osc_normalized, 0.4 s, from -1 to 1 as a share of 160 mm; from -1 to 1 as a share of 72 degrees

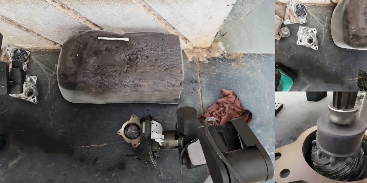R 185 -27 42, 4 97 -24, 100 -5 -6, 94. L 282 273 301, 45 0 -89, 0 -100 0, 94. Camera 29 -18 871, 36 -3 -93, 0 -100 3

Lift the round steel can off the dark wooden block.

[0.005, -0.001, 0.002, -0.003, -0.003, -0.005, -1.00, 0.000, 0.000, 0.000, 0.000, 0.000, 0.000, -1.00]
